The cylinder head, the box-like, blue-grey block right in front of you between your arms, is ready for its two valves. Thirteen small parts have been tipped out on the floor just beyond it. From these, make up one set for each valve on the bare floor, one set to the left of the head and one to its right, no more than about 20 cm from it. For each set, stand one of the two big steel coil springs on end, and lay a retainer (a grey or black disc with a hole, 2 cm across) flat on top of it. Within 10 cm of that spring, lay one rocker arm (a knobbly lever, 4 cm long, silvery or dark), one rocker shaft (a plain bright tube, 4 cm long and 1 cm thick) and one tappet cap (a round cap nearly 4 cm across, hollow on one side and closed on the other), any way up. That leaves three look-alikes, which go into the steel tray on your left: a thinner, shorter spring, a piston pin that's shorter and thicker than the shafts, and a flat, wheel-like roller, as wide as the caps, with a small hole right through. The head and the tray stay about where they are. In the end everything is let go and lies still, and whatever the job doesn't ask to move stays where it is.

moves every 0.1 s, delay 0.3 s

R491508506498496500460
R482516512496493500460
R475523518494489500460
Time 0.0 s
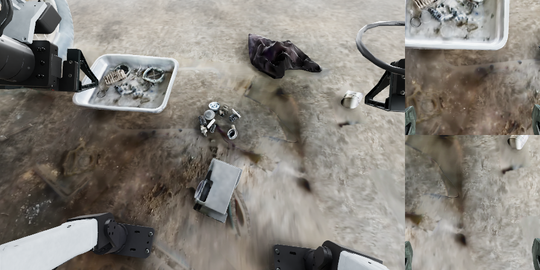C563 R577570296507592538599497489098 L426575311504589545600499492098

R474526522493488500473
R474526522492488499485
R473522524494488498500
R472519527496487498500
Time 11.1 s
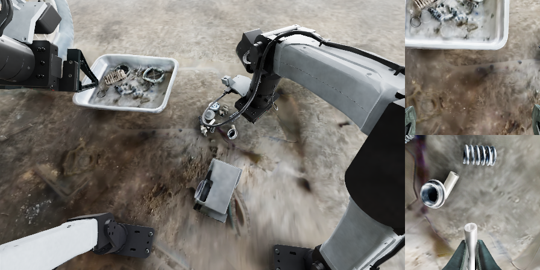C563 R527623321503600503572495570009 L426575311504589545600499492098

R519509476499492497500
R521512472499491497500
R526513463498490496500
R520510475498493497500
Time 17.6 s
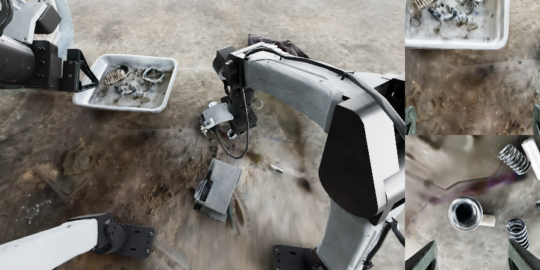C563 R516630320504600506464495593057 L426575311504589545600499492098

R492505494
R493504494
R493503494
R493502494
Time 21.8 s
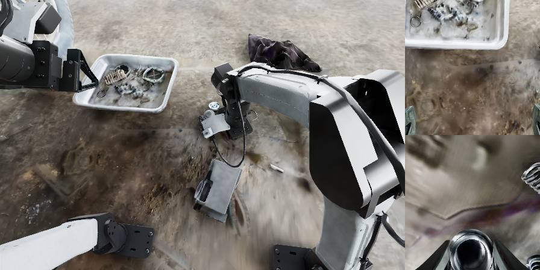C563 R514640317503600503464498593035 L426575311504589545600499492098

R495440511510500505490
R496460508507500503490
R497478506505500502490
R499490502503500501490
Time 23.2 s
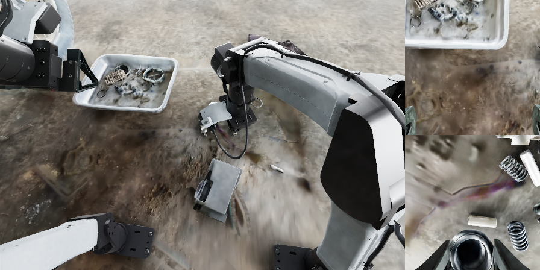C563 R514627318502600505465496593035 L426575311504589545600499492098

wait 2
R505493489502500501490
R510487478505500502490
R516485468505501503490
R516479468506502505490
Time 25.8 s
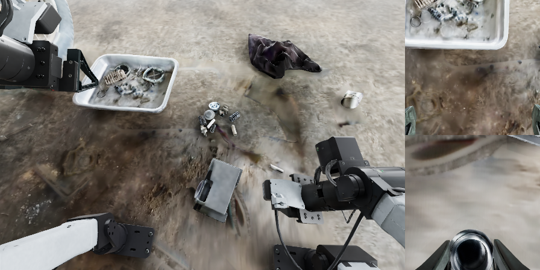C563 R540635263461592505505497600035 L426575311504589545600499492098

R498502500504499504490
R498502502503499503490
R499504501501500503490
R499505500
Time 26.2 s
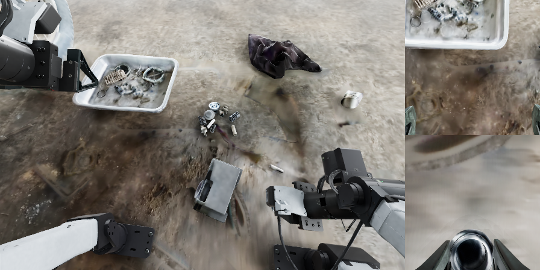C563 R541639261457590507507496600035 L426575311504589545600499492098

R499506499499500503490
R498504500
R499500502
R499498502503500502490
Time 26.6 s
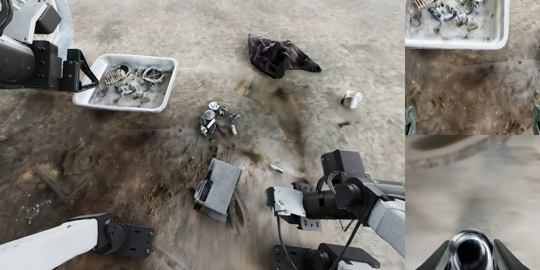C563 R541641261456589506507497600035 L426575311504589545600499492098

R499498503503500502490
R499498503503500502490
R499497503503500502490
R499497502
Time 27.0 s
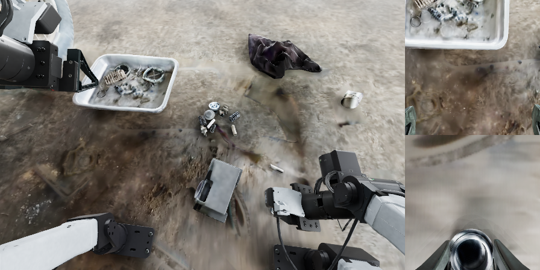C563 R540642260455589504507499600035 L426575311504589545600499492098

R499498502502500501520
R499499501501500500520
R500500500500500500513
hold
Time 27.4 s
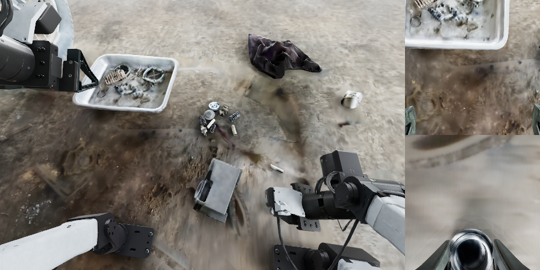C563 R540641261454589505507498600038 L426575311504589545600499492098

hold
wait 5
R501486505503500499500 L509501498501499500460
R502472511506500499500 L517502496502499500460
R502469515508500498500 L517502495503498500460
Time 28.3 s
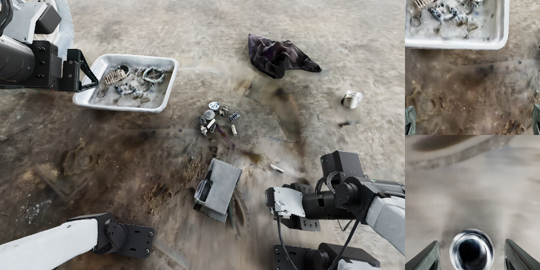C563 R540641261453588506507497600053 L426575311504589545600499492098

R502467516508500498500 L519510498499496501475
R501467507504500499500 L521520503495495501488
R501464506503500499500 L525530508491494501500
R502470508504500499500 L518528508492493501500
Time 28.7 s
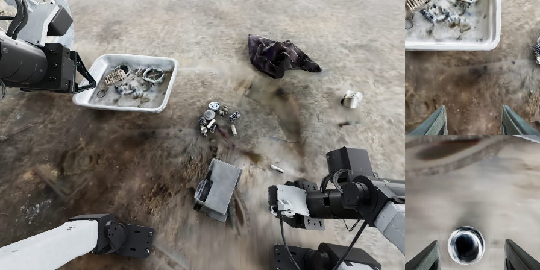C563 R540635262454588509507493600053 L432575310506589546599499490041

R501473507504500499500 L521528508493493501500
R501474504503500499500 L525526506494493502500
R501471504503500499500 L530528505494493502500
R501477506504500499500 L520523504495493502500
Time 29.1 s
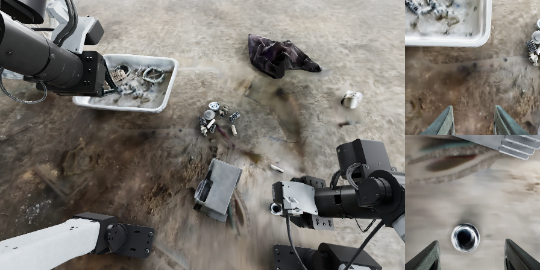C563 R540626262454588510507493599053 L440582312505592540600498491035

R501479506504500499500 L520523504495492502500
R501479504504500499500 L524523505495493501500
R501476505505500499500 L531528505494493501500
R500486504502500499500 L534528507494493501500
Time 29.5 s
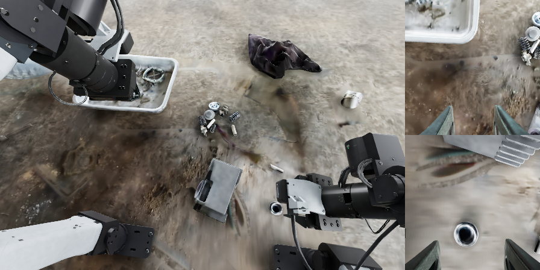C563 R540620262454588510507492599053 L450589313504594534600498494035

R500497501498500500500 L536523509496493500500
R500504499496500500500 L536518511498493500500
R500505498495500500500 L536517511498493499500
R500505497496500500500 L536516511498493499500
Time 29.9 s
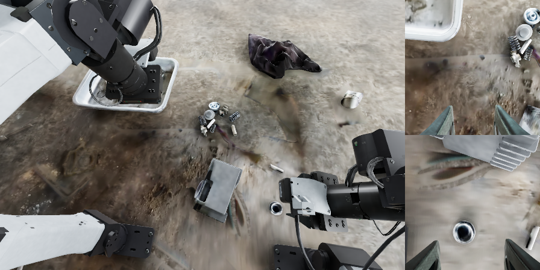C563 R540616262454588512507490599053 L461596314503596528600498497035

R500505496496500500500 L537518510497493499500
R500504497 L526511508499494499500
R500503497 L527512508499495499500
R500502498 L531513508499495498500
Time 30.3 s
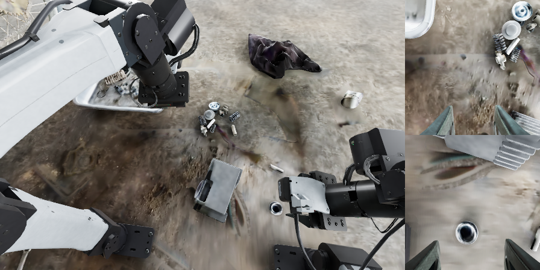C563 R540617262454588509507493600053 L473604315502597522600498501035

R500501498 L539519509497495498500
R500501498 L529515506497496499500
R500501498 L529516505496496499500
L533516504496496498500
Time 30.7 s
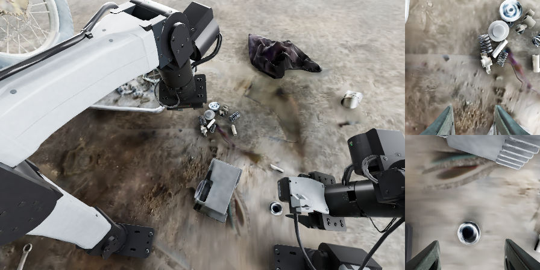C563 R540618262454588508507494600053 L482610317501598519600498505035

L537520502494496499500
L539525500493496499500
L539525502493495499500
L539524502493495499500
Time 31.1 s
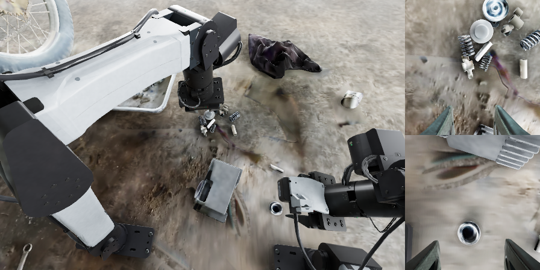C563 R540618262454588508507495600053 L491616318501599514600498508035

L539525502494495499500
L538526501494496498500
L530522500495496498500
L524520501496497498500
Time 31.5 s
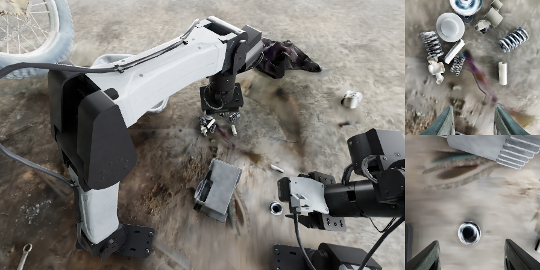C563 R540618262454588508507495600053 L503624319500600508599499511035

L520518502497497498500
L517514502498498498500
L510515498498499500500
L506515496498499501500
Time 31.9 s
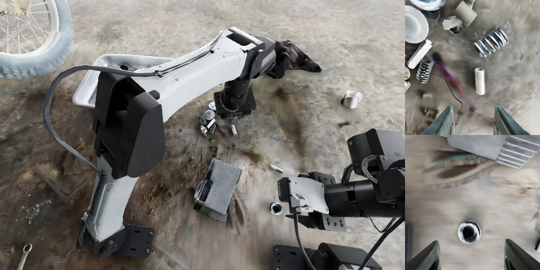C563 R540618262454588508507495600053 L512631320502600503599498514035

L504515495498499501500
L503518494497500502500
L501520492496500503500
L500520492496500503500
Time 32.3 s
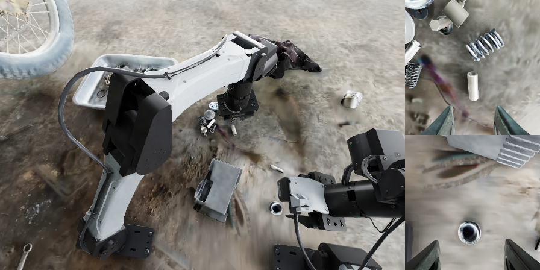C563 R540618262454589508507495600053 L514633320502600502599497515035

L500520492496500503500
L501520493497500502500
L501519494497500502500
L500519493497500503500
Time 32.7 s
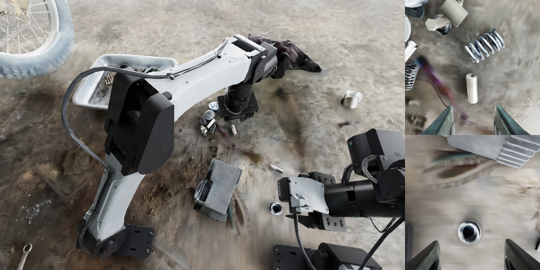C563 R540618262454589508507495600053 L514635320502600501599498515035

L500516494497500502500
L500515494497500502500
L500514494497500502500
L500514494498500503500
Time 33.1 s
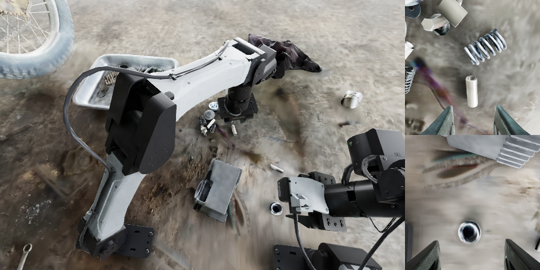C563 R540618262454589508507495600053 L514637320502600501599498515035

L500513494498500503500
L500514494498500503500
L499512495498500502500
L499507497
hold
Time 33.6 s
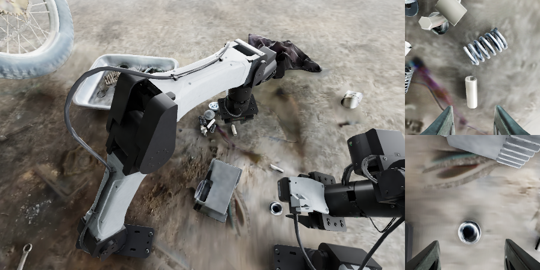C563 R540618262454589508507495600053 L514638319502600500599498515035

hold
hold
L501505501501499500500
L501510500501498501500
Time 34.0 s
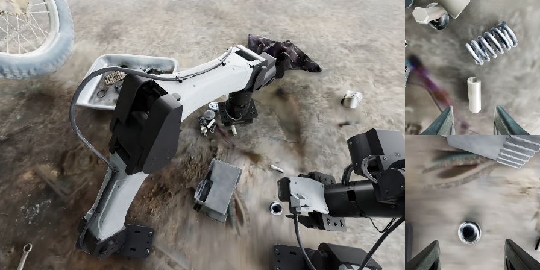C563 R540618262454589508507495600053 L514641318500600498599500516035

L500512499500497502500
L499510498500498502500
L498510500
L498509500
L498510500
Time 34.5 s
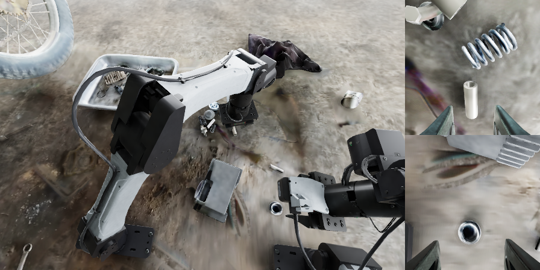C563 R540618262454589508507495600053 L515643318500600498598500517035

L497508500
L497508500
L498507500
L498505501
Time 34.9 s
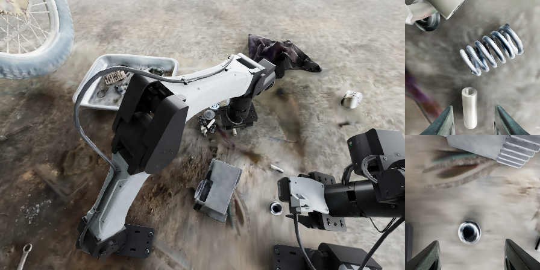C563 R540618262454589508507495600053 L515646318501600499598500518035

L498504500
L498503500
L498502501
L498502501
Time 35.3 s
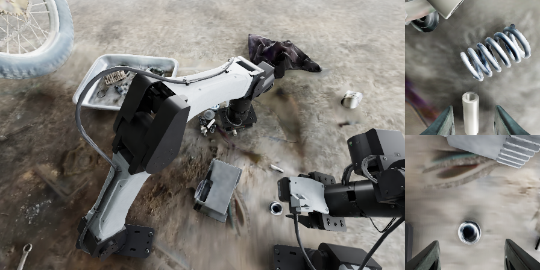C563 R540618262454589508507495600053 L515647318500600498598500518035

L498501501
L498501501
hold
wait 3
L500500499500500500472
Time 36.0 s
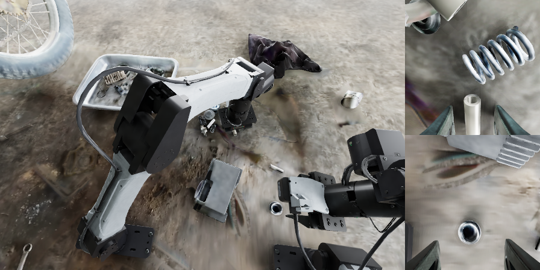C563 R540618262454589508507495600053 L514648318500600499598501518035

L500500499500500500472
L500500500500500500489
hold
hold
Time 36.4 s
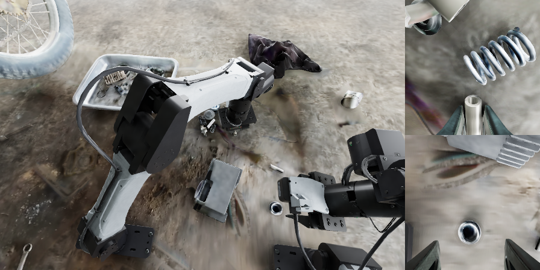C563 R540618262454589508507495600053 L514648318499600499598501518015

hold
L503475502502500497490
L506450505505500495490
L508434507506500493504
L512420511509500490500
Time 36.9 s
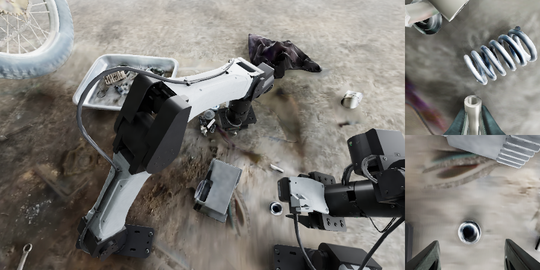C563 R540618262454589508507495600053 L514648318499600499598501518011

L510439509508500492490
L508461507506500493490
L505480504504500496504
L502488502502500498500
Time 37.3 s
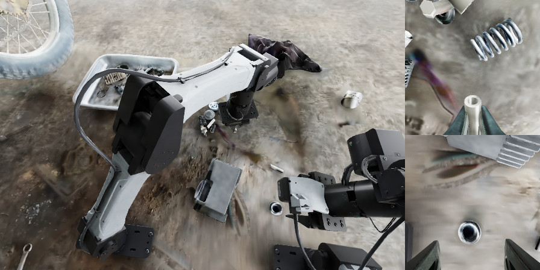C563 R540618262454589508507495600053 L514638318498600498598502518011

L501491501501500498490
L501494501
L501494501501500499504
L499497500500500500500
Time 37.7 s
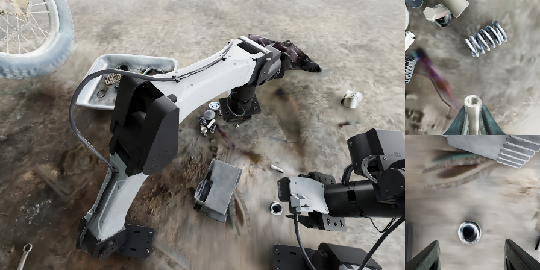C563 R540618262454589508507495600053 L515635318500600500598500518011

L500499500500500500490
L499502499
L499501500499500500504
hold
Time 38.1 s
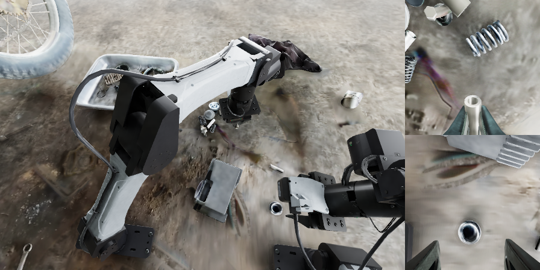C563 R540618262454589508507495600053 L514636318499600499598501518011

L501498501500500500490
L501497501
L501496501501500499504
L502496502
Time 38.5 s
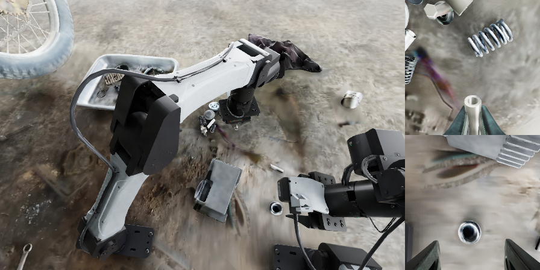C563 R540618262454589508507495600053 L514637318499600499598502518011

L501496501500500499490
L501496501
L502496502501500499504
L502496502
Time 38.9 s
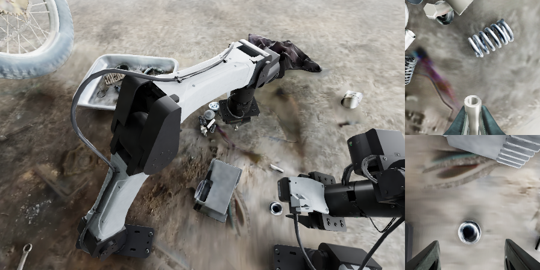C563 R540618262454589508507495600053 L514637318498600499598502518011

L502496501501500499490
L501497501
L500498501500500500504
L501498501
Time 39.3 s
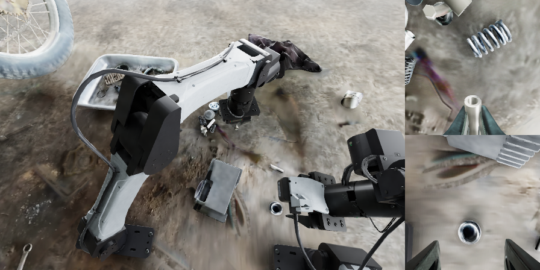C563 R540618262454589508507495600053 L514637318499600499598501518011

L500499500500500500490
L499501500
L499502499500500500504
L499502499
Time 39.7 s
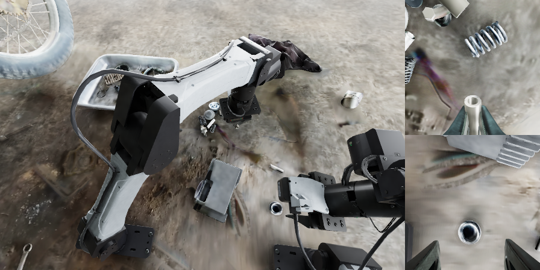C563 R540618262454589508507495600053 L515636318499600500598501518011

L498502498499500501490
L498502498
L498502498499500501504
L499502499
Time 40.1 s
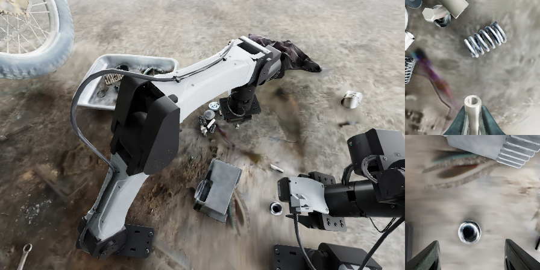C563 R540618262454589508507495600053 L515636318500600500598501518011

L499502499500500500490
L499502499
L498502498499500501504
hold
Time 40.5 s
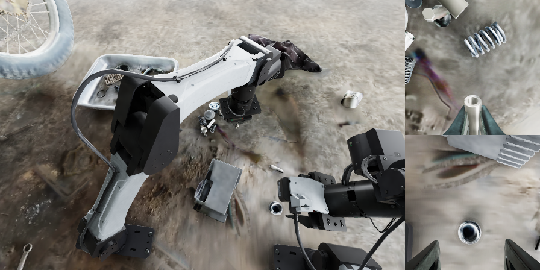C563 R540618262454589508507495600053 L515636318499600500598501518011

L501498501500500499490
L502498502
L499474506504500497504
L496450512507500495500
